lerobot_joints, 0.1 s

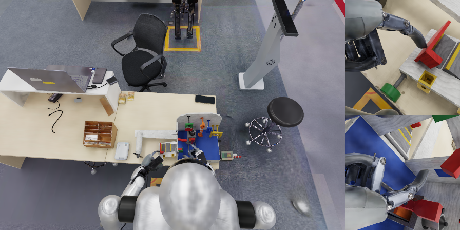R joints 1 9 21 -75 11 4 -22, 346 -12 169, 7 100 -1, 100 -7 0, 70, tips 52 100 119, 45 190 111, 15 109 55, -1 115 59, -24 114 57. L joints 11 14 -22 -97 -25 2 10, 307 153 80, 16 -72 -67, -96 -26 5, 81, tips 48 -102 112, 48 -185 125, 17 -105 64, 1 -110 63, -23 -110 63. Camera -19 39 1316, 47 3 -88, 4 -100 -1
{"right_j1.pos": 0.8, "right_j2.pos": 8.9, "right_j3.pos": 21.4, "right_j4.pos": -74.6, "right_j5.pos": 10.9, "right_j6.pos": 3.9, "right_j7.pos": -22.1, "right_grip.pos": 73, "right_thumb_x.pos": 51.8, "right_thumb_y.pos": 100.5, "right_thumb_z.pos": 118.9, "right_index_x.pos": 44.8, "right_index_y.pos": 189.9, "right_index_z.pos": 111.3, "right_middle_x.pos": 15.4, "right_middle_y.pos": 108.9, "right_middle_z.pos": 54.8, "right_ring_x.pos": -0.7, "right_ring_y.pos": 115.3, "right_ring_z.pos": 59.3, "right_little_x.pos": -24.3, "right_little_y.pos": 113.9, "right_little_z.pos": 57.2, "left_j1.pos": 11.4, "left_j2.pos": 13.7, "left_j3.pos": -22.5, "left_j4.pos": -96.5, "left_j5.pos": -24.8, "left_j6.pos": 2.2, "left_j7.pos": 9.7, "left_grip.pos": 88, "left_thumb_x.pos": 47.9, "left_thumb_y.pos": -101.7, "left_thumb_z.pos": 112.0, "left_index_x.pos": 48.1, "left_index_y.pos": -185.1, "left_index_z.pos": 125.1, "left_middle_x.pos": 16.8, "left_middle_y.pos": -105.2, "left_middle_z.pos": 63.9, "left_ring_x.pos": 1.2, "left_ring_y.pos": -109.9, "left_ring_z.pos": 63.2, "left_little_x.pos": -22.5, "left_little_y.pos": -110.1, "left_little_z.pos": 62.6}

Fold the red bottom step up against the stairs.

{"right_j1.pos": 0.8, "right_j2.pos": 8.9, "right_j3.pos": 21.4, "right_j4.pos": -74.6, "right_j5.pos": 10.9, "right_j6.pos": 3.9, "right_j7.pos": -22.1, "right_grip.pos": 79, "right_thumb_x.pos": 51.8, "right_thumb_y.pos": 100.5, "right_thumb_z.pos": 118.9, "right_index_x.pos": 44.8, "right_index_y.pos": 189.8, "right_index_z.pos": 111.4, "right_middle_x.pos": 15.4, "right_middle_y.pos": 108.9, "right_middle_z.pos": 54.8, "right_ring_x.pos": -0.7, "right_ring_y.pos": 115.4, "right_ring_z.pos": 59.2, "right_little_x.pos": -24.3, "right_little_y.pos": 113.9, "right_little_z.pos": 57.2, "left_j1.pos": 12.1, "left_j2.pos": 15.6, "left_j3.pos": -21.9, "left_j4.pos": -98.0, "left_j5.pos": -25.3, "left_j6.pos": 1.7, "left_j7.pos": 9.2, "left_grip.pos": 76, "left_thumb_x.pos": 47.8, "left_thumb_y.pos": -101.8, "left_thumb_z.pos": 112.0, "left_index_x.pos": 47.9, "left_index_y.pos": -182.8, "left_index_z.pos": 125.9, "left_middle_x.pos": 16.8, "left_middle_y.pos": -105.2, "left_middle_z.pos": 63.9, "left_ring_x.pos": 1.2, "left_ring_y.pos": -109.9, "left_ring_z.pos": 63.2, "left_little_x.pos": -22.5, "left_little_y.pos": -110.1, "left_little_z.pos": 62.6}
